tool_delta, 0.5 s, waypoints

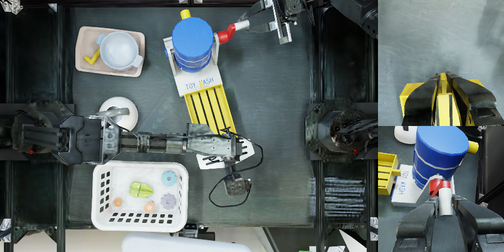R 147 671 271, -88 45 -16, -28 -21 94, 17. L 108 794 -80, 6 97 -22, -96 0 -28, 8. Camera 870, 1 100 1, 100 -1 0

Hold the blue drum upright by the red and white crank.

R496498501500499500506 L500500500500500500492
